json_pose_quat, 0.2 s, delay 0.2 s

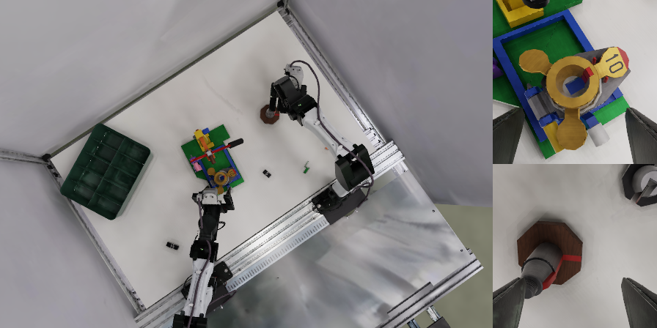R 395 -311 106, 42 -17 -89, -59 -80 -13, 75. L 269 61 132, 70 -61 -38, -59 -79 17, 76. Camera 205 -15 1425, 6 -4 -100, -56 -83 0
{"right": {"position": [0.395, -0.311, 0.106], "rotation": [0.010, 0.919, -0.320, 0.230], "gripper": 0.075}, "left": {"position": [0.269, 0.061, 0.132], "rotation": [0.243, 0.802, -0.218, 0.500], "gripper": 0.076}}

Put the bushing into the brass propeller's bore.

{"right": {"position": [0.400, -0.364, 0.101], "rotation": [0.111, 0.844, -0.477, 0.220], "gripper": 0.076}, "left": {"position": [0.269, 0.062, 0.132], "rotation": [0.243, 0.802, -0.219, 0.500], "gripper": 0.078}}
